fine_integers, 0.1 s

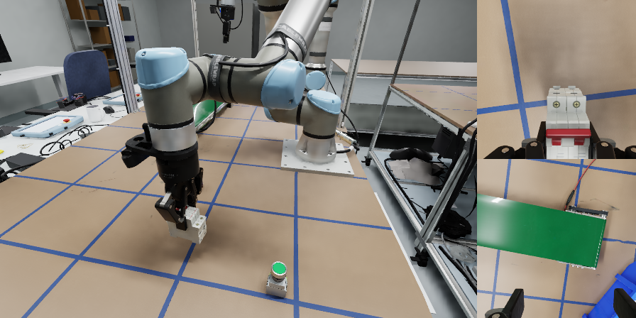R 495 -203 371, 10 -2 -100, 13 -99 3, 88. L 310 893 104, 0 -1 -100, -12 -99 1, 38. Camera 128 1239 458, 17 -85 -49, -98 -20 0
49511,-20344,37096,31047,2118,1477,8760,30974,89346,10402,31288,-1888,-28,3753

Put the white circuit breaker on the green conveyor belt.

49513,-20345,37101,31046,2117,1479,8760,31027,89451,11948,31333,-1898,-17,43
